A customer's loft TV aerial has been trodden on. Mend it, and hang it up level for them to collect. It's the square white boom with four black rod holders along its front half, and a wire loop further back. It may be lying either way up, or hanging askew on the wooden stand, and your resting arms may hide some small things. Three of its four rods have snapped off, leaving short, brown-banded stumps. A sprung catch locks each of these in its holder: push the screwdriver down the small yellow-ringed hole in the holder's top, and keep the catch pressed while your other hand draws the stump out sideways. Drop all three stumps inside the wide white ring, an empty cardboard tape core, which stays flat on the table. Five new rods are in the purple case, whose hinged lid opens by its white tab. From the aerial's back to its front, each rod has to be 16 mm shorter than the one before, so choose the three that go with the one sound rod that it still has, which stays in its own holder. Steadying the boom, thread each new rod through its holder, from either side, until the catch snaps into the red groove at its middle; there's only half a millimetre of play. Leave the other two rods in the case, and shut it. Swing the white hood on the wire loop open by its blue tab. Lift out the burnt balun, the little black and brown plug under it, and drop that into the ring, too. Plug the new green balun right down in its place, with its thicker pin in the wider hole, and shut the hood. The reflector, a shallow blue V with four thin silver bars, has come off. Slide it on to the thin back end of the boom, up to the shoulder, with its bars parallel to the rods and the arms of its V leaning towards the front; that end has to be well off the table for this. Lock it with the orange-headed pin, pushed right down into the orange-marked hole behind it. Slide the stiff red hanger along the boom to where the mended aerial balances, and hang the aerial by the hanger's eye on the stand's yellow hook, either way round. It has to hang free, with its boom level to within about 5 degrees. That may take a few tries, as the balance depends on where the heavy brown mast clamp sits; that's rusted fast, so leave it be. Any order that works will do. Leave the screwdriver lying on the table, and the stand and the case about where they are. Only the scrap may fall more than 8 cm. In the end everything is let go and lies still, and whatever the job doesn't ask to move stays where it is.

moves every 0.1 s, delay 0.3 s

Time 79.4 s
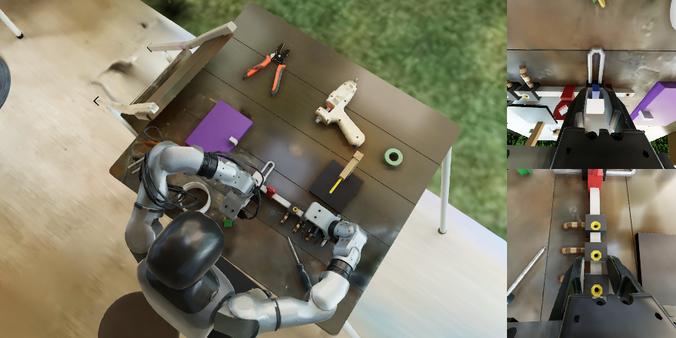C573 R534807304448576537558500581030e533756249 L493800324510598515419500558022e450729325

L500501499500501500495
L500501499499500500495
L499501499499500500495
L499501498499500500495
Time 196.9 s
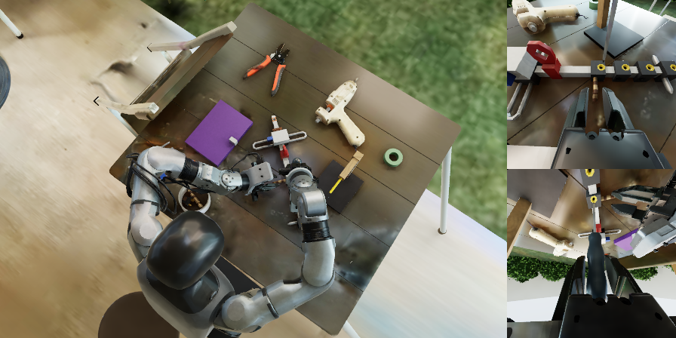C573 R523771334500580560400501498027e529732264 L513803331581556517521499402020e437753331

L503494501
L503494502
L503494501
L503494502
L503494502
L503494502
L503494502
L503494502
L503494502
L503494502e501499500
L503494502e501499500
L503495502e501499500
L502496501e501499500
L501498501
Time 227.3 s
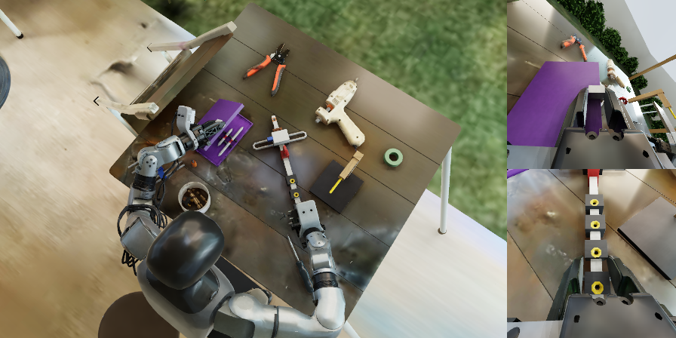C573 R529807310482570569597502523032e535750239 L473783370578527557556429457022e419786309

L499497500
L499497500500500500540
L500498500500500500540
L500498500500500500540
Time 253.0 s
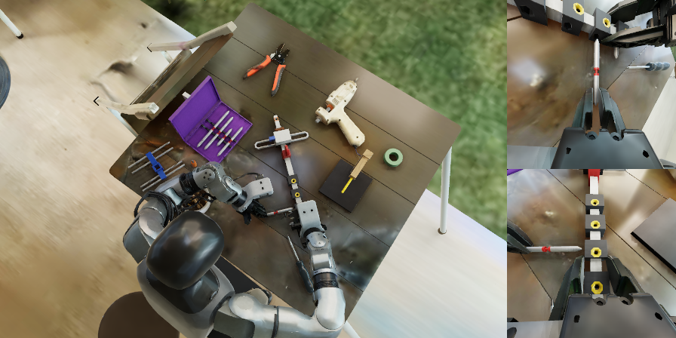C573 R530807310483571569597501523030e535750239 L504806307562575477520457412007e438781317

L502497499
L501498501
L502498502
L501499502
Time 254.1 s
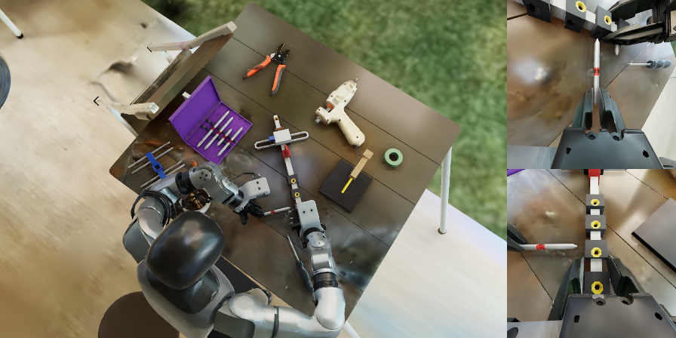C573 R528807310481570569597503524041e535750239 L503805308562575478520457412007e436781317

R506499500500501499494
R506499500
R505499500
R505499500
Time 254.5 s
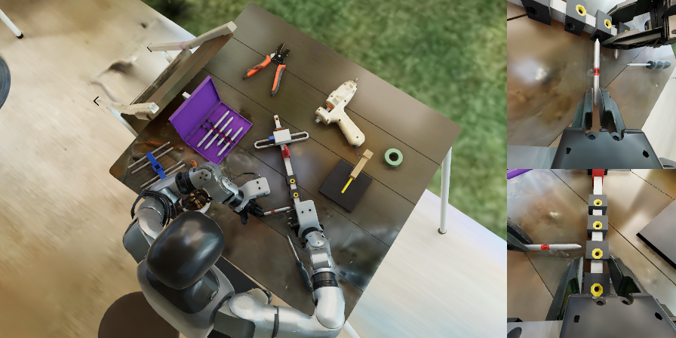C573 R528807310480570568597503524034e535750239 L503805308562575478521457412007e436781317

R505499500
R505499500
R505499500
R505499500
R505499500
R504499500
R503499500
R503499500
R503499500
R503499500
R503499500
R503499500
R503499500
R502499500
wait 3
L501501500499501501494
L502502500498503501494
L502503499498504502494
L502505498498504502494
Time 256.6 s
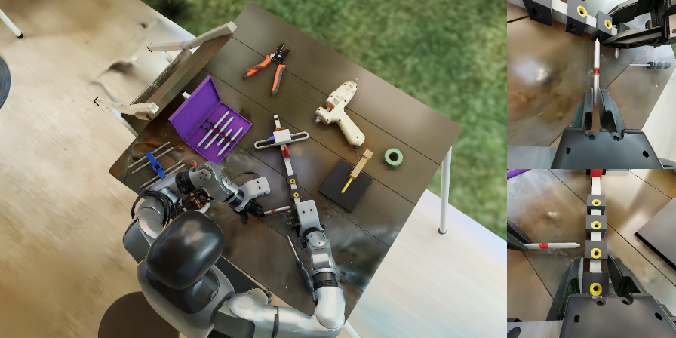C573 R529807310481570568597503524033e535750239 L503805308562575479521457412007e436781318

L501504498498503502494
L500504498
L499503498
L499502498
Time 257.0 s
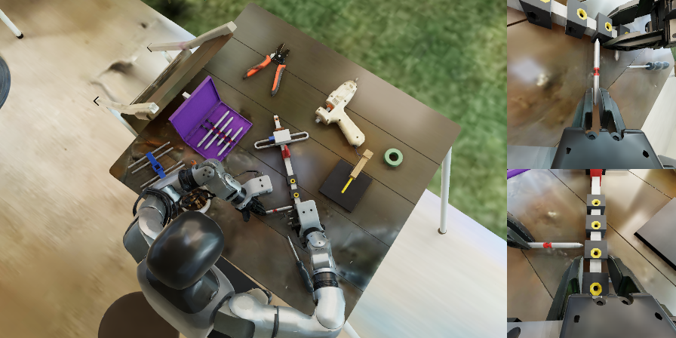C573 R529807310481570568597503524033e535750239 L504805309561575475519456412007e438779319

L499501497
L499501497
L499501497
L500501497
L500501497
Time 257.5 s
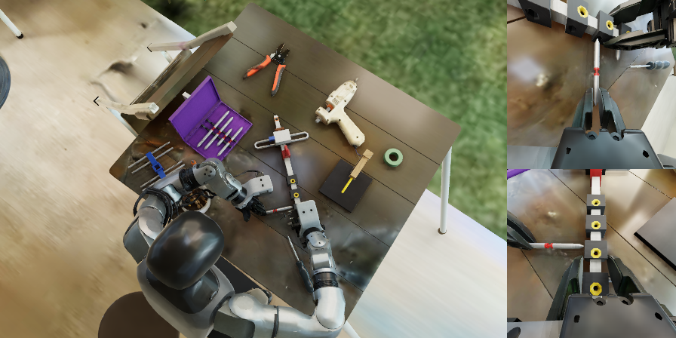C573 R529807310481570568597503524033e535750239 L504806309560576475519455413007e438779319

L500501498
L500501498
hold
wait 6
L502500500
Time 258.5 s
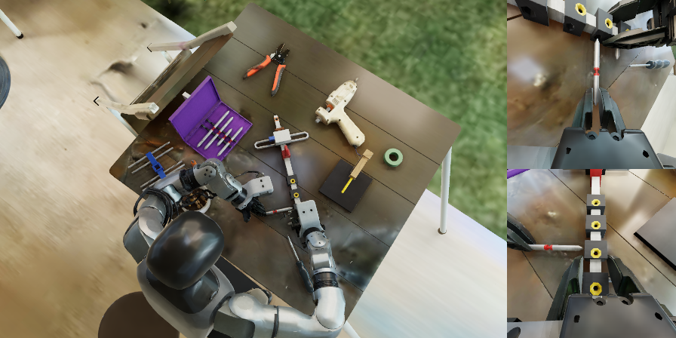C573 R529807310481570568597503524033e535750239 L504806308560576474518455413007e439779319

L504500501501500499494
L505500501
L506500502
L506500502
L506500502500499499494
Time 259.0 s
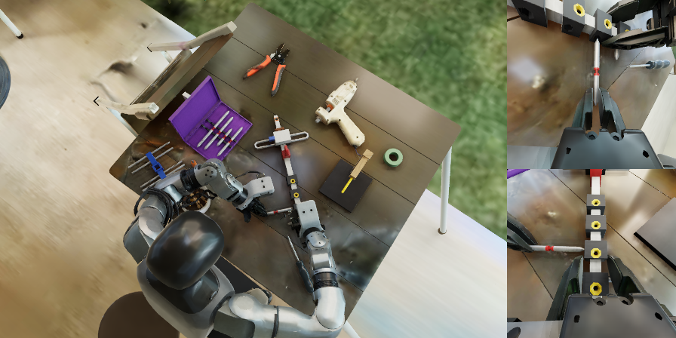C573 R529807310481570568597503524033e535750239 L505806308560576474518455412007e439779319

L504500501
L503499501
L502499501
hold
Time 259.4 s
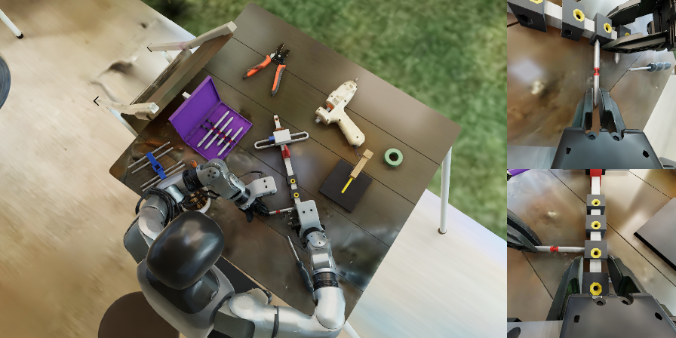C573 R529807310481570568597503524033e535750239 L506806308560575474517456412007e441779318

L507499502
L513499503
L517500505
L517500505
L517500505
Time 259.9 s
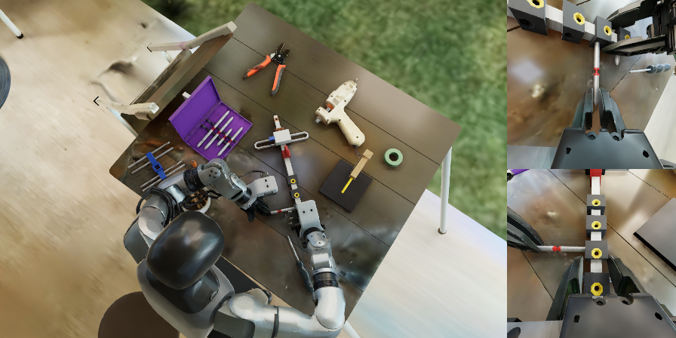C573 R529807310481570568597503524033e535750239 L508806309561575474517456412007e442779319

R498500500 L517499505499498499494
R497500500 L518499506
R495500500 L519499507
R496500500 L512500505
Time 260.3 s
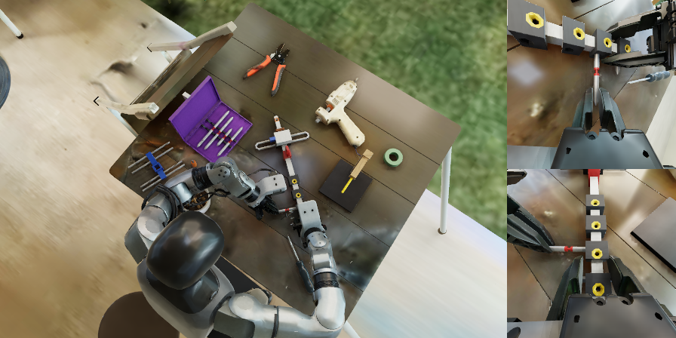C573 R530807310483571569597501522033e535750239 L513806310560575473517455412007e447776319

R496500500 L509500504
R496500500 L508499504
R496500500 L509499504
R497500500 L509499504
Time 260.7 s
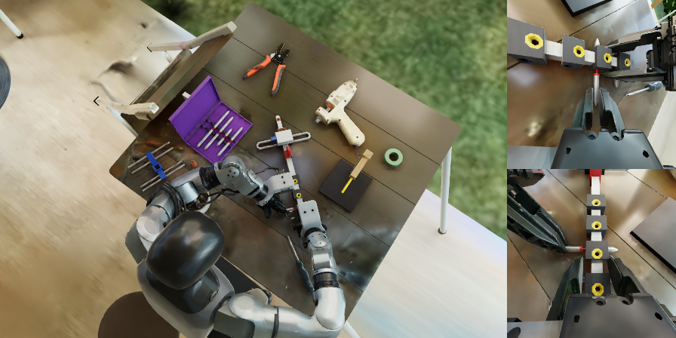C573 R530807310483571569597501523033e535750239 L519806310561574473518454413007e451774319

R497500500 L509499504
R497500500 L509499504
R497500500 L506499504
R497500500 L503499503
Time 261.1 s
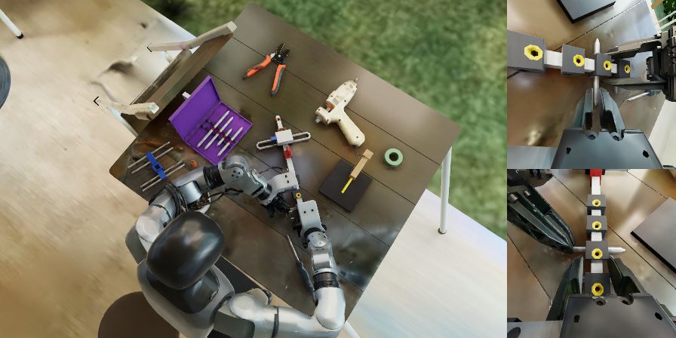C573 R530807310483571569597502523033e535750239 L521806311561575473518454413007e453773319

R498500500 L499499502
R498500500 L496499501
L496499501
L497499501
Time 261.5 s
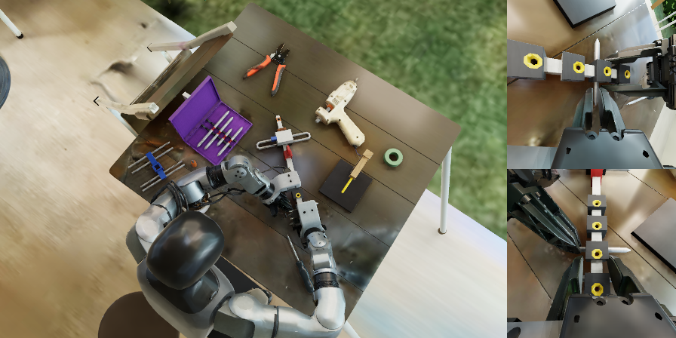C573 R530807310482571569597502523033e535750239 L523806311561574473518454413007e455772319

L499499502
L499499502
L499499502
L500499502
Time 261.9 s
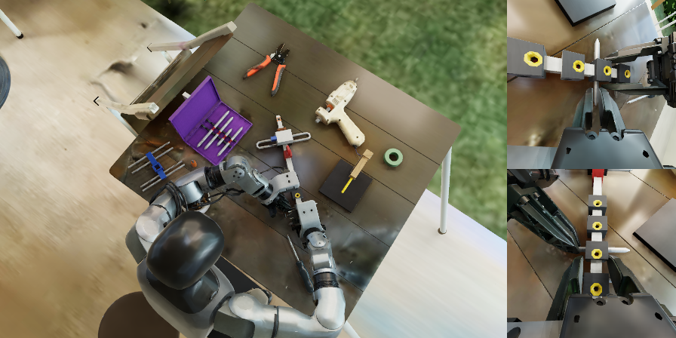C573 R529807310482571568597502524033e535750239 L522806311561574474518455413007e454772319

hold
L500499502
L500499502
L499499502
hold
L500499502
L500499502
L500499502
R500501500500500500511 L500499502500500500514
R500501500500500500511 L500499502500500500511
R500500500500500500507 L500499501500500500507
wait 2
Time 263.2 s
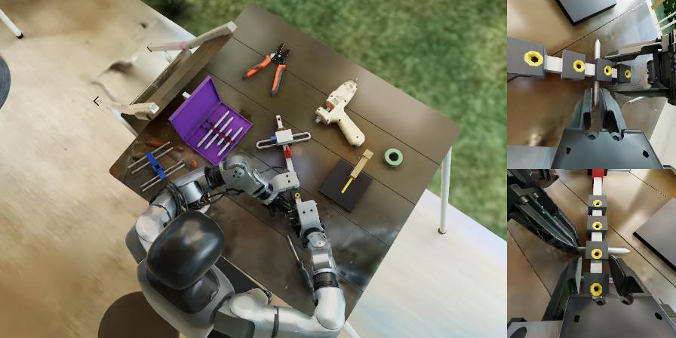C573 R529807310481570569597503524040e535750239 L522806311561575474518454413014e454772319

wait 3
R500489500 L497485502
R500477500500501499500 L493472503
R500481500 L484475513504496499500
R500491500 L477487522508493499500
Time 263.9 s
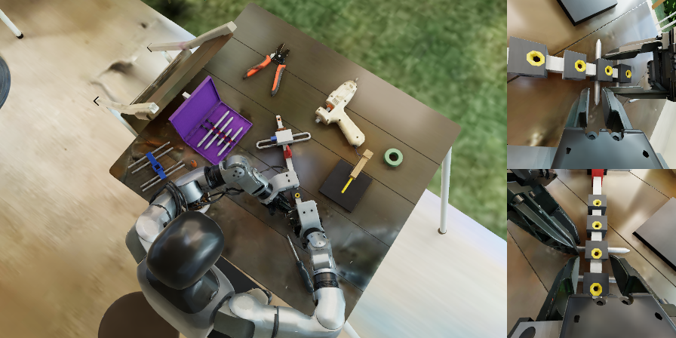C573 R529807310481570569597503524044e535750238 L521806312561575474518455413017e453772319

L478495523509493499500
R499497514500502499500 L478497523511492499500
R497496527500503499500 L476499526511491499500
R498497530499504498500 L476500526511491499500
